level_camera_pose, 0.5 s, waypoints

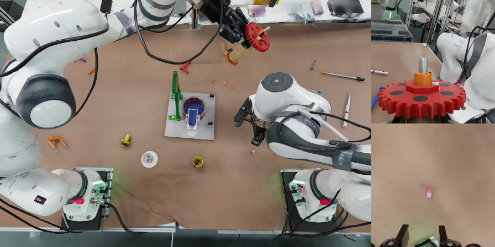R 286 734 184, 20 97 -17, 58 3 82, 35. L 180 455 424, 75 44 -50, -42 -26 -87, 36. Camera 930, -3 94 33, 100 3 0
R571683296520597483558503582035 L545614356575544450458474413036

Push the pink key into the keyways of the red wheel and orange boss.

R571703296521596484559501581036 L545614356575544450458474413000
